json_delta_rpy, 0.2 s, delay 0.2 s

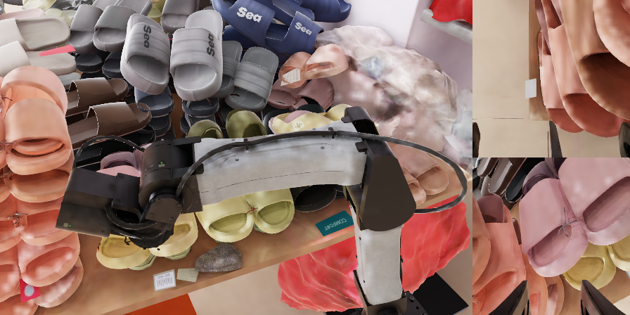R 223 58 250, 80 8 -60, -38 -70 -60, 37. L 277 357 302, 45 -1 -89, 3 -100 3, 98. Camera -255 59 729, 71 -27 -65, -35 -94 0

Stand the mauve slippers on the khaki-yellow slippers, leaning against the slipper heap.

{"right": {"position": {"x": 1.4, "y": 4.2, "z": -6.7}, "rotation": {"roll": 2.7, "pitch": -1.7, "yaw": -1.4}}}
